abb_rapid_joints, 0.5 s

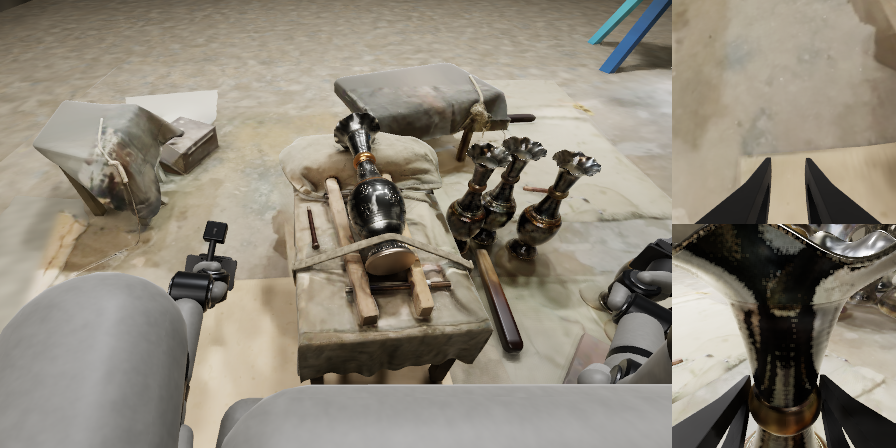R joints -4 12 42 -63 10 -17 4, 493 -638 221, 64 -77 -2, -77 -64 1, 43. L joints 13 22 7 -104 3 39 -7, 544 335 99, 73 11 -68, -3 -98 -19, 21. Torso joints 15. Base. Camera 63 61 732, 70 0 -71, 0 -100 0
T_ROB_R: MoveAbsJ [-3.8,12.2,42.5,-63.1,9.6,-16.5,4.0], vmax, fine, tool0;
T_ROB_R: g_MoveTo 43.2;
T_ROB_L: MoveAbsJ [13.3,21.5,7.0,-104.0,2.7,38.8,-7.1], vmax, fine, tool0;
T_ROB_L: g_MoveTo 20.9;
Set_torso [15.0];
Set_base [0.0,0.0,0.0];

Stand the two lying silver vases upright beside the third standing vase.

T_ROB_R: MoveAbsJ [-3.7,12.3,42.4,-64.1,9.7,-15.6,4.1], vmax, fine, tool0;
T_ROB_R: g_MoveTo 0.0;
T_ROB_L: g_MoveTo 22.0;
